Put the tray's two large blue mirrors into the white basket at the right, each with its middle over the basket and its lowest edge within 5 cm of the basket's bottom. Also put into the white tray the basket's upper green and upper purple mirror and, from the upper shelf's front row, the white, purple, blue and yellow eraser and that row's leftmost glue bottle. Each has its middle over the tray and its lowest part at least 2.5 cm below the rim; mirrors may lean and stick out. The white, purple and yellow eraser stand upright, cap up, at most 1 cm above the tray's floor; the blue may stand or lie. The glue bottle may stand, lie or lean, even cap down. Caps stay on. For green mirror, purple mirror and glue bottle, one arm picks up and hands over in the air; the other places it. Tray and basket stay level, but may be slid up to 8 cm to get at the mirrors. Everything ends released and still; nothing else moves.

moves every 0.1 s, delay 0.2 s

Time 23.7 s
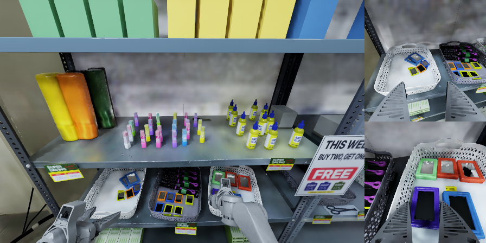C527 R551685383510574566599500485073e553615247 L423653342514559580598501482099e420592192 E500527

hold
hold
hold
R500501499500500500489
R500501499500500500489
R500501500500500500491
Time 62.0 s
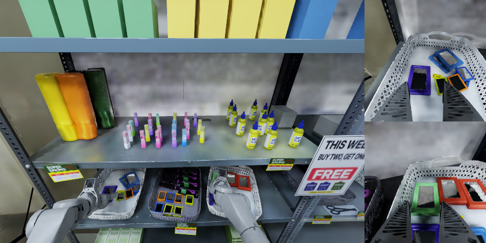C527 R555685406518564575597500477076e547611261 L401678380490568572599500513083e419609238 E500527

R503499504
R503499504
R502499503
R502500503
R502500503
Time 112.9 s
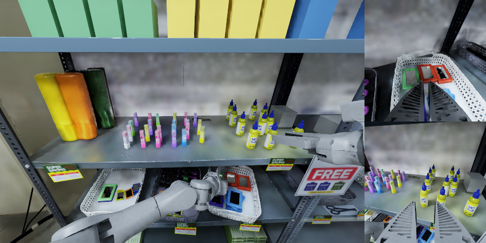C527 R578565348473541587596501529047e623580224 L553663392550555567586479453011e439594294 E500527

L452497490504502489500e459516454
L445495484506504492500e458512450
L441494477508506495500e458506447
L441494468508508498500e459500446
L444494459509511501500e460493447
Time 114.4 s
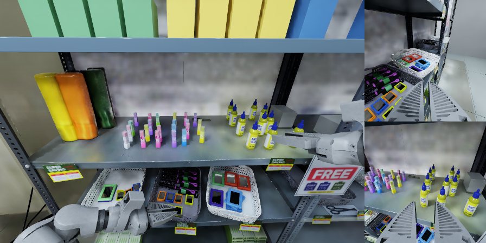C527 R578565348473541587596501529047e623580224 L492649338584542534538498408011e389583235 E500527

L495504477500507504500e496492496
L498502490500503501500e498497499
L500501496
hold
hold
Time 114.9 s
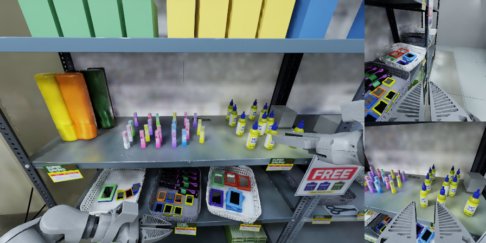C527 R578565348473541587596501529047e623580224 L489651326584549523526501403011e386577231 E500527

hold
R498502508e503496502
R493510526e507491507
R488519537e509488511
R489517529e507489509
R495508513e504493505
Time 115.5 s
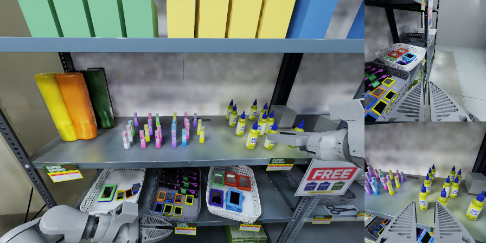C527 R576568355473541587596501529047e624578225 L489651325584549523526501403011e386577231 E500527

R499503503
R500502501
hold
hold
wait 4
R499501503e501500504
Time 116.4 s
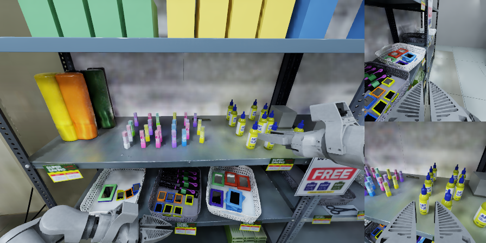C527 R574571360473541587596501529047e626576228 L489651325584549523526501403011e386577231 E500527

R496505511e500503512
R493507521e499508521
R491506528e498509527
R491504529e497508528
R493502526e498506524
R496498518e499503517
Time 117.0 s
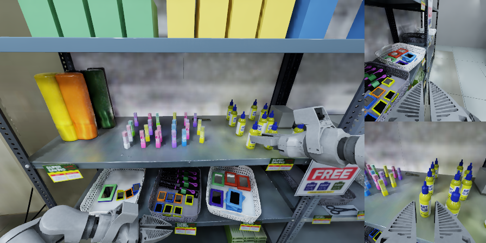C527 R571578368473543586596502530047e625579234 L489651325584549523526501403011e386577231 E500527

R499495508e500501509
R500495503
R500497501
R500497501
R500497501
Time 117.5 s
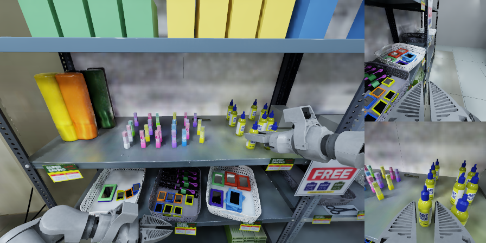C527 R569579374473542587596501529047e624581240 L489651325584549523526501403011e386577231 E500527

R500497501
hold
hold
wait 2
R500500500500500500476 L500500500500500500539
R500500500500500500476 L500500500500500500539
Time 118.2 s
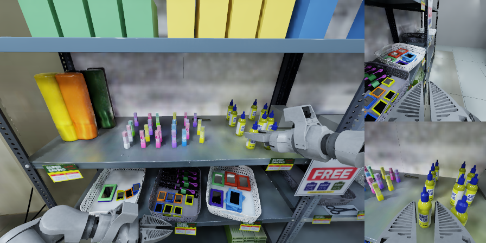C527 R569578374473541587596501529047e624581240 L489651325584549523526501403011e386577231 E500527

R499500500500500500490 L500500500500500500522
R500500500500500500492
R499500499500500500492
R499500499500500500492
hold
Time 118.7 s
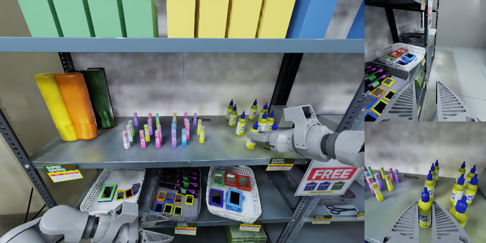C527 R569578374473541587596501529031e624581240 L489651325584549523526501403049e386577231 E500527

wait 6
R501477500
R501454501
R501459502507496500490
R496478500512490502490
R494489496513488506490
R495489495513489507490
R497495496507494505490
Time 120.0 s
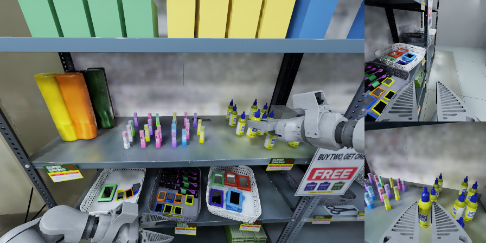C527 R567564374463532588592499539031e624582242 L489651325584549523526501403049e386577231 E500527

R499502498501498502490
R500503500
R500502500
R500502500
R500502500
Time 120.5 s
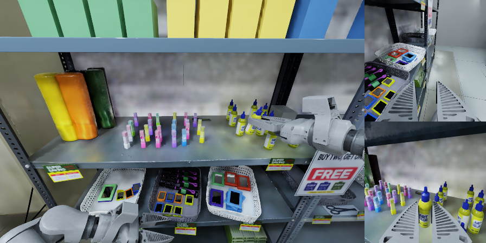C527 R566562373455521587589500546031e617591236 L489651325584549523526501403049e386577231 E500527

R500502500
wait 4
R497502499501499501490e497503495
R488506493502496504490e492507485
R477509484503493507490e486511473
R469513474504489508490e480512462
R465516463505487507490e476510453
R465517453506486505490e473506448
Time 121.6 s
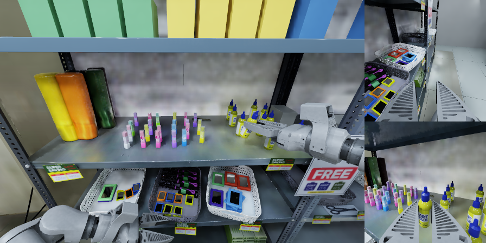C527 R560565368447516583585503553031e613593228 L489651325584549523526501403049e386577231 E500527

R465517447506486504490e472501447
R469517448505487502490e474496452
R476514455504490500490e479494462
R485509470502494500490e486495475
R494503487e493498489
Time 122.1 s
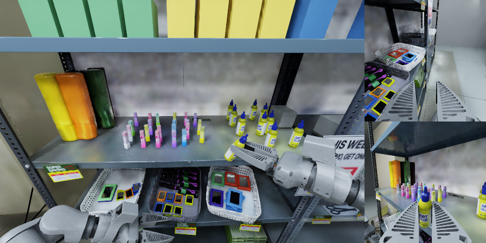C527 R542573345427505568569501573031e602595207 L489651325584549523526501403049e386577231 E500527

R499500497
hold
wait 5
R498504501e498502502
R492516503499497499490e497506507
R484531505498494497490e497512516
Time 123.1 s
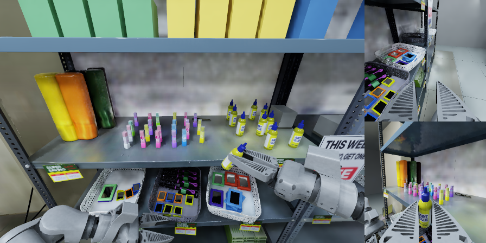C527 R539575339425504566566500575031e598595202 L489651325584549523526501403049e386577231 E500527

R476546507497492495490e496516523
R467558505496489493490e494518528
R461567501495487491490e495518532
R458572496495485489490e495517533
R459574490495484487490e495515533
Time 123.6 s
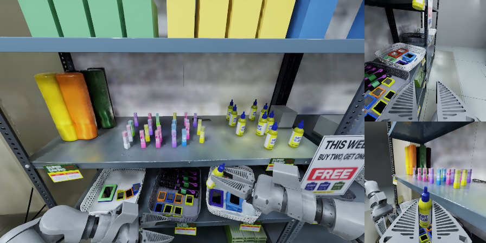C527 R525599339416515553554501584031e596601210 L489651325584549523526501403049e386577231 E500527

R465569487495485487490e497512531
R474560487496487488490e498509527
R483547489497489490490e499506522
R492528495498494493490e500504515
R499510501500498497490e501501507
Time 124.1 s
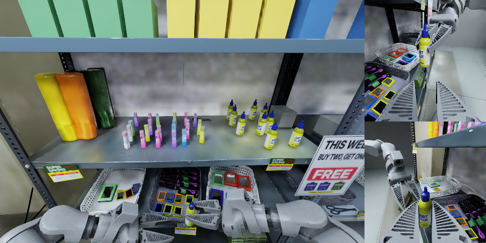C527 R505636331411538526529501596031e593607223 L489651325584549523526501403049e386577231 E500527

R501502502
R502500502
R501499502
R501499503
R501499502
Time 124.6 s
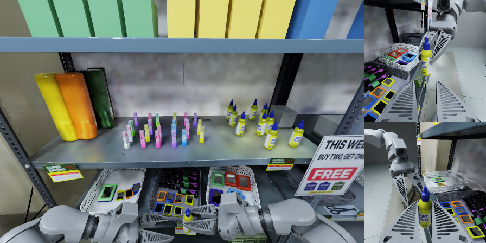C527 R504641330412541522525501597030e593607226 L489651325584549523526501403049e386577231 E500527

hold
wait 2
L510502503e504507504
L535505509e513524512
L556501517e522536520
L549492520e520530520
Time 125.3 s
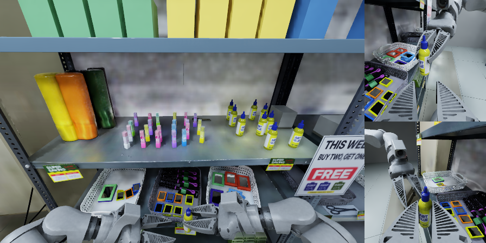C527 R504640330412542523525500597030e593607226 L493653325584549521525500403049e387579232 E500527

L523489516e510514512
L505494509
L500499504
L500500502
hold
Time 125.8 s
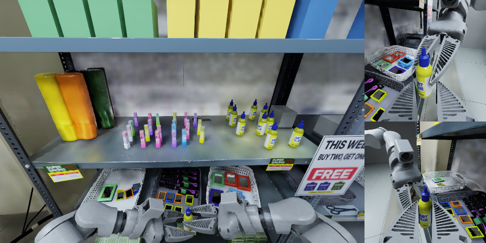C527 R504640330412541523525500597030e593607226 L508652329585549522525500403049e393588238 E500527

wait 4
L500500500500500500472
L500500500500500500472
L500499500500500500488
L500499500500500500491
L500500500500500500491
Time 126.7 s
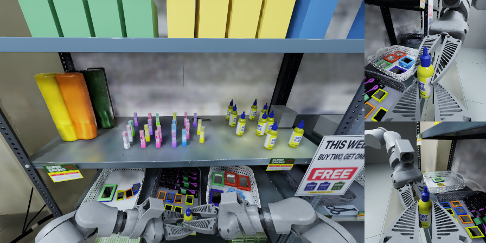C527 R504640330412541522525501597030e593607226 L507652330584549523526501403032e393589238 E500527

L500500500500500500491
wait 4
R500500501500500500521
R500500501500500500521
R500501500500500500515
hold
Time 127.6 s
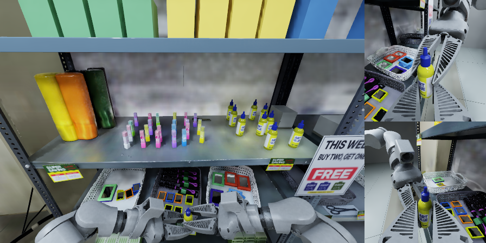C527 R504640330412541522525500597041e593607226 L507652330584549523526501403031e393589238 E500527

hold
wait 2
R514488495
R529476492
R533472483500503501500
R531472477500507503500e516477458
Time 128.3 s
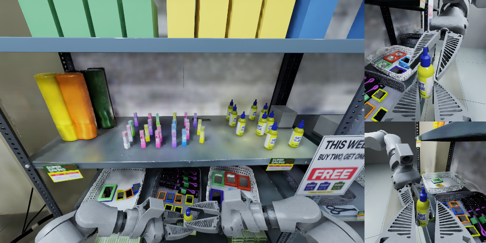C527 R508636330412541523525500597049e595606224 L507652330584549523526501403031e393589238 E500527

R529472472499508505500e512474450
R530474472499507504500
R516486481499504503500
R502498490
R499500497
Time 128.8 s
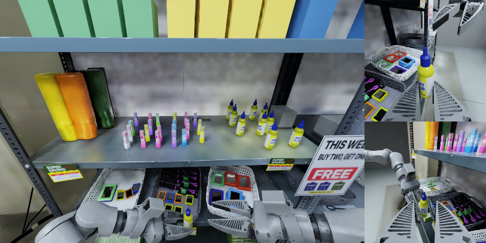C527 R525621322413536534537500593049e600597208 L507652330584549523526501403031e393589238 E500527

R499500498
R499500498
R499500498
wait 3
L491499516501496499490e503503499
L465497555502486497490e510512496
L431497593502474494490e520522493
L404501603501466490490e528528490
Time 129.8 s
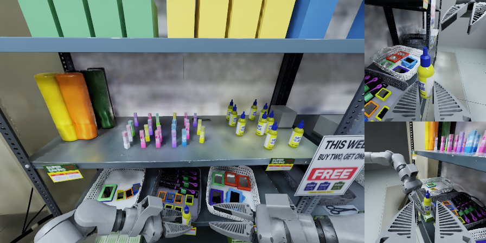C527 R525621321413535534537501593049e599596206 L503652336583548528531501405031e394590238 E500527

L394509585499464487490e532529489
L406518555497469487490e531525490
L441517527497480490490e522516495
L479508508499492495490e510507499
L497501502
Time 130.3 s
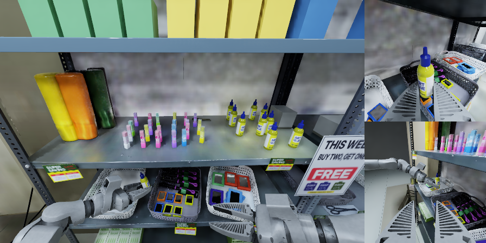C527 R525621321413535534537501593049e599596206 L456655375563536569575492435031e406601233 E500527

hold
hold
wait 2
L494501507500498500490e501501504
L476508524500492501490e504504511
L453516545500483502490e508507520
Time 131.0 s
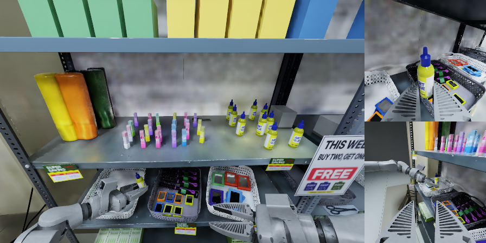C527 R525621321413535534537501593049e599596206 L452657377561535571578490438031e408603234 E500527

L435521560500477504490e512509530
L425525565500473504490e515509538
L422527564499471503490e518507545
L427530557497471503490e520504549
L439528550496473503490e521500551
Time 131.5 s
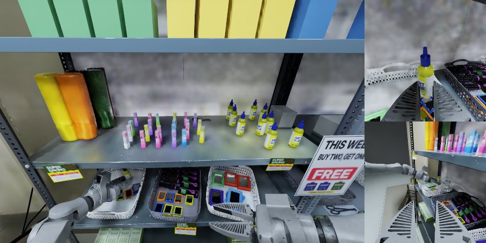C527 R525621321413535534537501593049e599596206 L422668401529539588596494471031e413606246 E500527

L455525540496476502490e520496550
L471521532496480502490e519493546
L484516524496484502490e517492539
L494509518497489501490e513492530
L499504511498494501490e508494518
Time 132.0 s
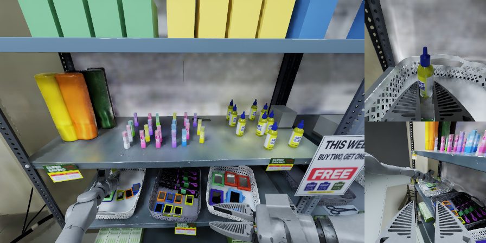C527 R525621321413535534537501593049e599596206 L395684419487547587599499516031e422605268 E500527

L500500505e503497508
L500499502
hold
hold
hold
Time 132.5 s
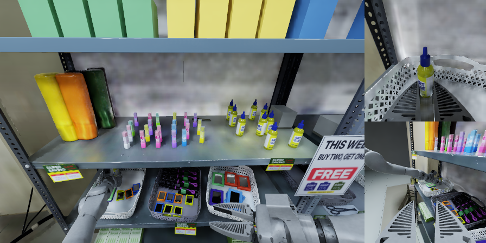C527 R525621321413535534537501593049e599596206 L394685423479549585597500524031e425603276 E500527

L499499500500500500515
L499499500500500500515
L500500500500500500512
hold
hold
hold
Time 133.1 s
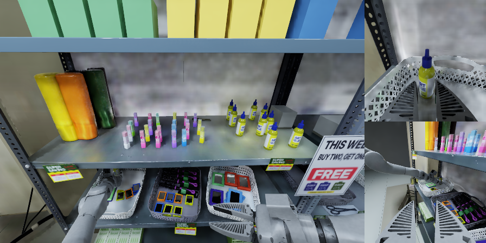C527 R525621320413535534537501593049e599596206 L394685423479548585597500524044e426604275 E500527

hold
L504489485
L507477471
L509477461500503500500
L510479461501506500500
L509479462502507501500
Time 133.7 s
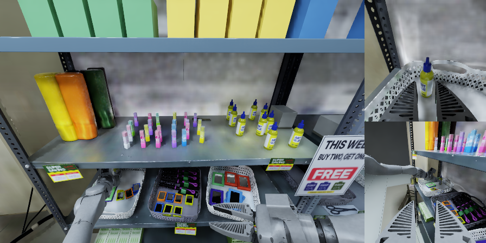C527 R525621320413535534537501593049e599596205 L396677417480547586597500523045e427608265 E500527

L508478463502506501500
L505489476501504500500
L502499490
L500501498
hold
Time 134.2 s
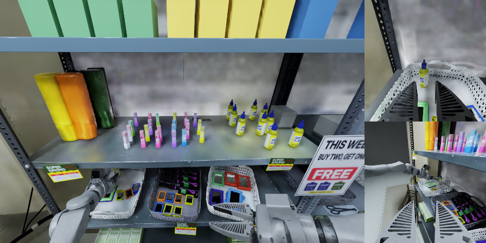C527 R525621320413535534537501593049e599596205 L399668403487545588599501514045e426612245 E500527

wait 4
L500500495500500499500e501500496
L497500483501500495500e501501483
L494499465502500490500e500500467
L490494447504501487500e501498450
L486484432505502487500e502493437
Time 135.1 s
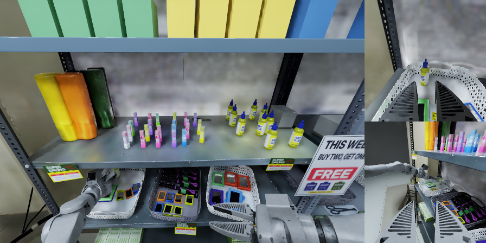C527 R525621320413535534537501593049e599596205 L398666398490544589599495514045e426611240 E500527

L484469421507503488500e503485428
L487454413508505490500e503476422
L493440409508508493500e505467421
L504429410508511497500e506458424
L519425415506513500500e507451430
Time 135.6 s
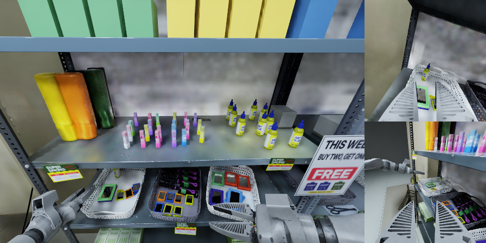C527 R525621320413535534537501593049e599596205 L390647363504530595596472505045e427604208 E500527

L532427423504515502500e508447438
L541437434502516503500e508448450
L543450446501515503500e507453462
L537465460500512502500e506463473
L524481476499508502500e503477485
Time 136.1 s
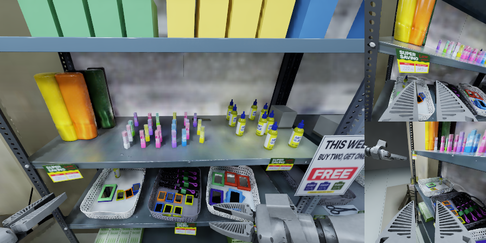C527 R525621320413535534537501593049e599596205 L403608325528520594594474478045e430582177 E500527

L510494491499503501500e501491494
L502499498
hold
hold
hold
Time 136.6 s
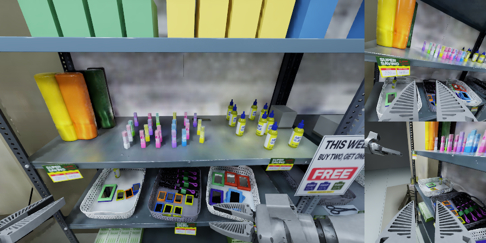C527 R525621320413535534537501593049e599596205 L411600317537521591592476469045e431572171 E500527

L498499503e497500501
L496494510e490500503
L495487520501499500500e480500506
L495481529e472499510
L497476536e463498515
L500473541500500502500e457496520
L506472544500501503500e454493525
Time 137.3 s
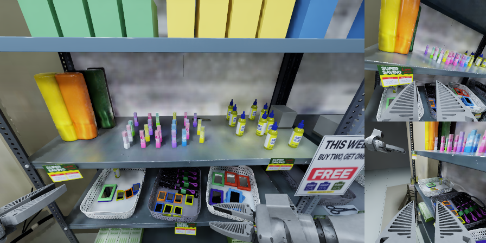C527 R525621320413535534537501593049e599596205 L409594326535520592592475470045e422571174 E500527

L513472545498502503500e452490530
L520474543497503504500e451486535
L527478539496504506500e454483538
L532482534494504508500e457479541
L535486528494505510500e461476543
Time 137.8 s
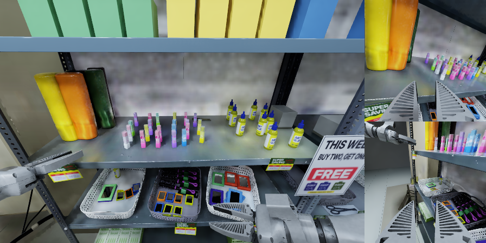C527 R525621320413535534537501593049e599596205 L413580347535524591593477470045e400566187 E500527

L537490522494506512500e467474543
L535493516494505512500e473473541
L531495510495505513500e479474537
L527497506496504513500e485476533
L522498503497503511500e489479527
